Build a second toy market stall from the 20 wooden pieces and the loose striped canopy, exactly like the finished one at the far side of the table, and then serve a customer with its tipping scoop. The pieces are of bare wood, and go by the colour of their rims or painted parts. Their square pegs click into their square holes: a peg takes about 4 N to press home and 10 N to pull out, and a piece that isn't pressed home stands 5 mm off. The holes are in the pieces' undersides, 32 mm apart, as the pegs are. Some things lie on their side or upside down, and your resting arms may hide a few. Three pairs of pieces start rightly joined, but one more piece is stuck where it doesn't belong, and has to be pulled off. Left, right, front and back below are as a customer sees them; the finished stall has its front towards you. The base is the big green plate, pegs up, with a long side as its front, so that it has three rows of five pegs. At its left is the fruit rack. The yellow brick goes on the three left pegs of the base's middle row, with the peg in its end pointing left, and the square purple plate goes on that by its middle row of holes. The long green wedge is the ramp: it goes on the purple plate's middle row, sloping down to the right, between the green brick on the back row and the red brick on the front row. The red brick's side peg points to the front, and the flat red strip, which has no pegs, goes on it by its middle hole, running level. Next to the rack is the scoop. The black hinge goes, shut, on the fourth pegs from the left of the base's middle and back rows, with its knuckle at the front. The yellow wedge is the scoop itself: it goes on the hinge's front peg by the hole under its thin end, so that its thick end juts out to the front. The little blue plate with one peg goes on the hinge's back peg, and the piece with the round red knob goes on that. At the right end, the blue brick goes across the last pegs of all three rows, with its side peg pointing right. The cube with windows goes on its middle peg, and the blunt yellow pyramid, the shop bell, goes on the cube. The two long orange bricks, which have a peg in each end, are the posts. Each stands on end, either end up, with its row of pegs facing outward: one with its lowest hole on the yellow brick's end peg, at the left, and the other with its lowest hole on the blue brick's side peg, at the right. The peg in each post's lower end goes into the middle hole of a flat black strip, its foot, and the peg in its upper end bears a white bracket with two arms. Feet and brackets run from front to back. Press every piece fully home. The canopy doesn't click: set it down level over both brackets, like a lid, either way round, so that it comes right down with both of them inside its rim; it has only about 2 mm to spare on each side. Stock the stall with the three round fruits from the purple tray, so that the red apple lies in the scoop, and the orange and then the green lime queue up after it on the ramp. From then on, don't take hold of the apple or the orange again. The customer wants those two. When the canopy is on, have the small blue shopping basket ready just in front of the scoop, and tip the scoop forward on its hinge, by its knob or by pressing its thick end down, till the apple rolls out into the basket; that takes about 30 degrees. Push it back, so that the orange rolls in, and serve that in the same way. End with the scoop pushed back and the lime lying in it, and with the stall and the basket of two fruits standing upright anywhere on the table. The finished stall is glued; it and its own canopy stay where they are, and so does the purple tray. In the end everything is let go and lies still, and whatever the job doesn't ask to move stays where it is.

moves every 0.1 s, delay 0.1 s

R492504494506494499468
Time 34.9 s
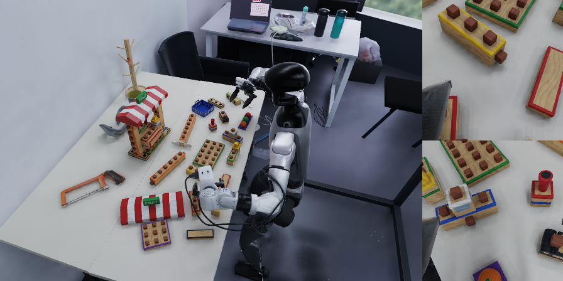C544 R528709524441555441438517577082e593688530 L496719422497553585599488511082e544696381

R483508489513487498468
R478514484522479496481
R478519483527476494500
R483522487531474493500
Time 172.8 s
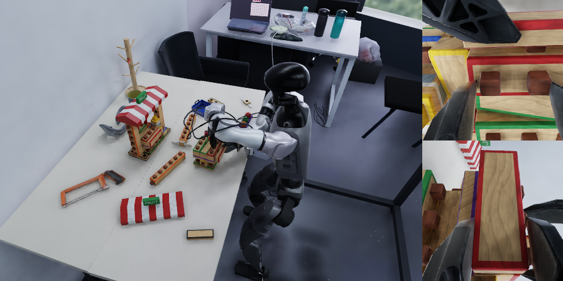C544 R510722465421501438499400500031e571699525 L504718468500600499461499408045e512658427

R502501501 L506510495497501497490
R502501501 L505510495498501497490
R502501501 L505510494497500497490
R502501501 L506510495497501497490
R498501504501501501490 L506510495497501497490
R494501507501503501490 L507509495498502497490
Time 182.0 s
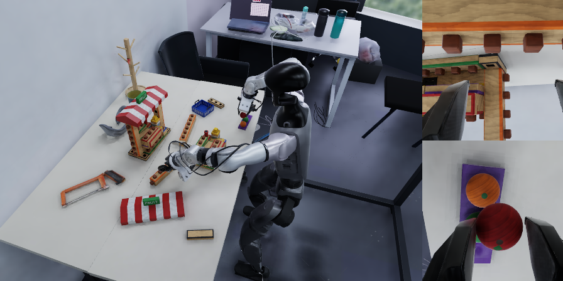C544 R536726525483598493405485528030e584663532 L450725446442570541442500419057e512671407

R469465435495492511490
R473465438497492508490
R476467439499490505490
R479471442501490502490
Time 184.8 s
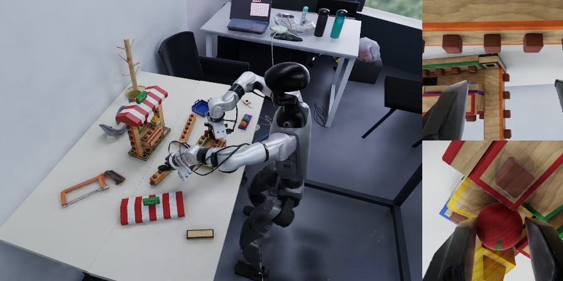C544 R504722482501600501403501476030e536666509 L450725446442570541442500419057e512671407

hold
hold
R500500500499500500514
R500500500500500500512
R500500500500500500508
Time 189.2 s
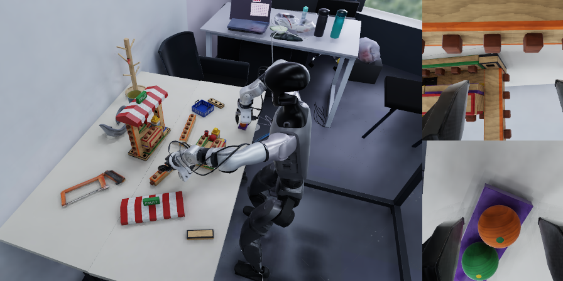C544 R539738523501600500400501502049e575665533 L450725446442570541442500419057e512671407

R499503503
R499502503
R500500502
R500500502
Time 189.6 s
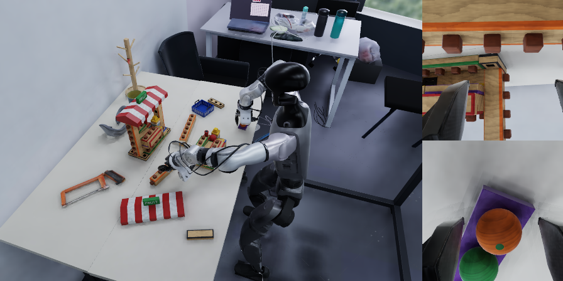C544 R538739524501600500400501502049e574666533 L450725446442570541442500419057e512671407

R500500502500500500470
R500500502500500500470
R500500501500500500483
R500500501500500500490
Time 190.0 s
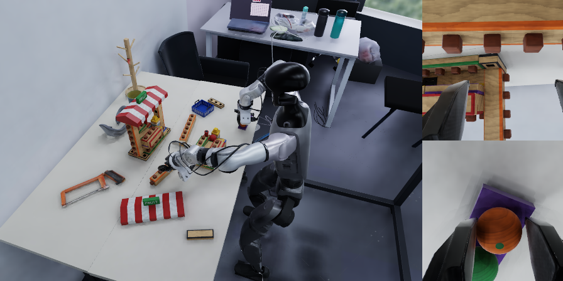C544 R538739524501600500400501502030e574666533 L450725446442570541442500419057e512671407

R500500501500500500490
R500500501500500500490
R500490501
R501480501
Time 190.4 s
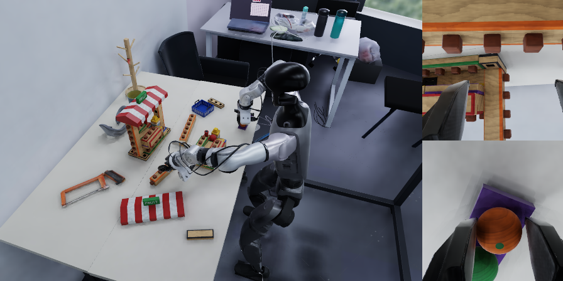C544 R538739524501600500400501502030e574665533 L450725446442570541442500419057e512671407

R492467489501493501490
R482461474502484502490
R472455461504475503490
R468453456505471503490
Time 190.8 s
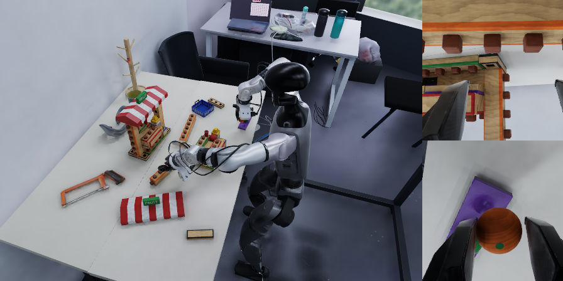C544 R534728521499600503400499492030e574662532 L450725446442570541442500419057e512671407

R464454452506467504490
R462458450506465504490
R459466447507463505490
R456471446507462506490
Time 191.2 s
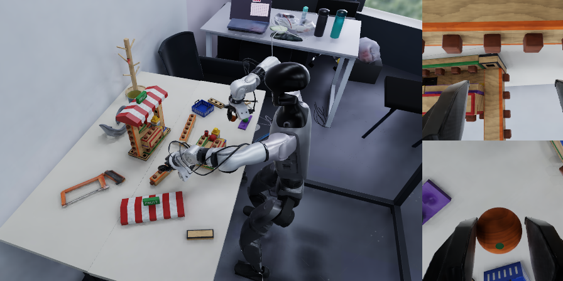C544 R521713503493599507412497452030e560659528 L450725446442570541442500419057e512671407

R453482445507461506490
R451490445507460507490
R453502447506462507490
R455508451506464507490
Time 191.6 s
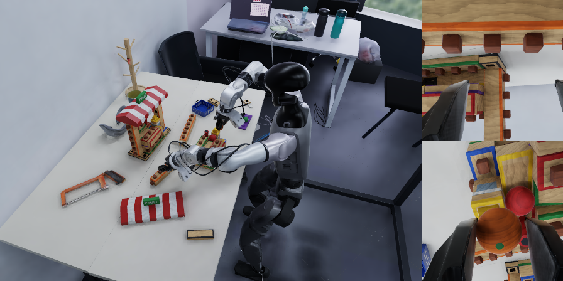C544 R506710483483598509446498416030e543659516 L450725446442570541442500419057e512671407

R468515468505476505490e479504465
R479517483503487504490e488504478
R490516496501496502490
R495514497
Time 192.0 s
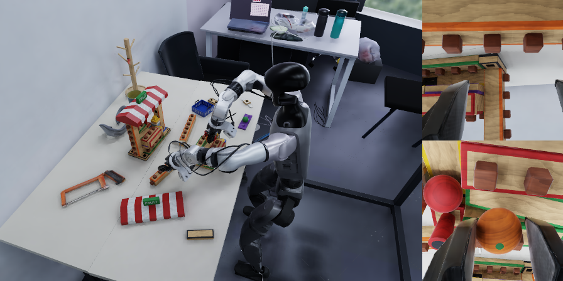C544 R496716472476597508471501404030e535662505 L450725446442570541442500419057e512671407

R498507498
R498501497
R498497497
R498497497
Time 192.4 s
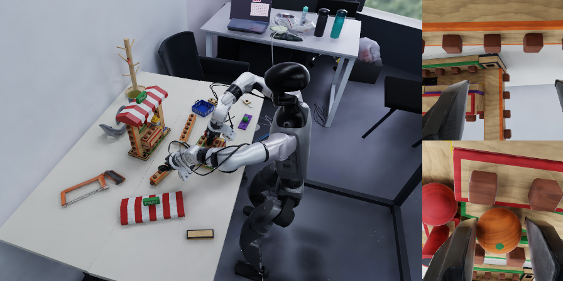C544 R496720472476597508471501404030e534663504 L450725446442570541442500419057e512671407

R498497497
R499497497
R499497497
R499497498
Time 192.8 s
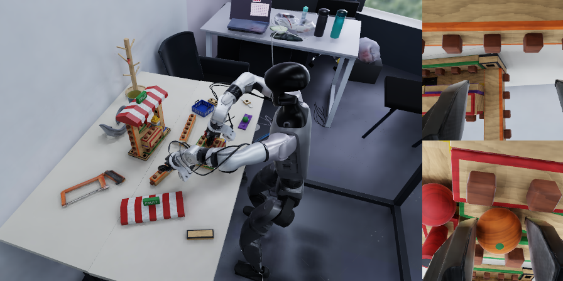C544 R496720472476597508472501404030e534663504 L450725446442570541442500419057e512671407

R499497498
R499498498
hold
hold
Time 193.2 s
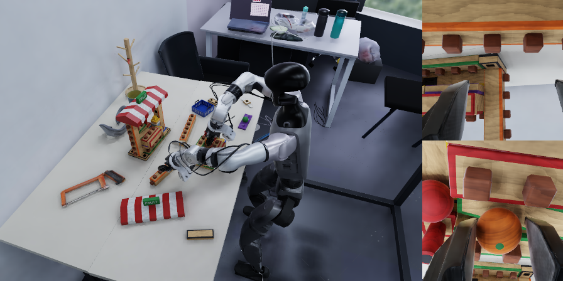C544 R495719472476597508472501404030e534663504 L450725446442570541442500419057e512671407

hold
hold
R500500500500500500514
R500500500500500500512
R500500500500500500508
